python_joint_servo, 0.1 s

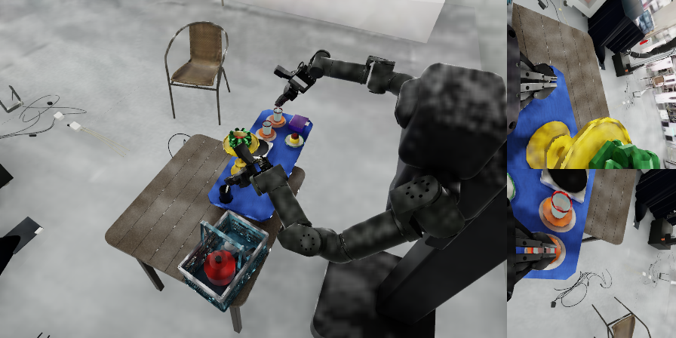R joints -57 -52 51 -61 -56 54 15, 612 -458 250, 57 11 -82, 20 -98 0, 9. L joints -44 19 -50 -82 64 48 49, 629 76 229, 77 1 -64, -16 -97 -20, 5. Camera 228 750 1192, 26 -60 -75, -92 -39 0
right.servo_j([-0.990, -0.910, 0.882, -1.070, -0.981, 0.946, 0.255])
right.gripper.move(0.009)
left.servo_j([-0.764, 0.326, -0.879, -1.431, 1.117, 0.841, 0.854])
left.gripper.move(0.005)

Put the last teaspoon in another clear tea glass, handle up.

right.servo_j([-0.987, -0.910, 0.882, -1.069, -0.981, 0.943, 0.257])
right.gripper.move(0.000)
left.servo_j([-0.764, 0.328, -0.880, -1.432, 1.119, 0.840, 0.855])
left.gripper.move(0.000)
